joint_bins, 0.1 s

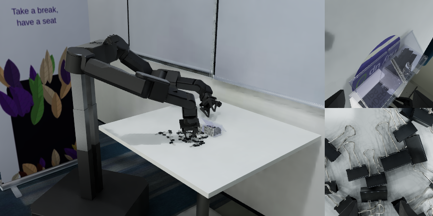R joints -76 4 104 -33 -23 66 2, 551 -41 30, -5 27 -96, 93 38 6, 36. L joints 45 -29 -29 49 113 35 -58, 598 263 58, 40 -72 -56, 62 -24 75, 60. Camera 987 -1670 802, -32 88 -34, 94 34 0

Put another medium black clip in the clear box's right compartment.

128 128 128 127 128 128 128 93 128 128 128 128 128 128 128 154
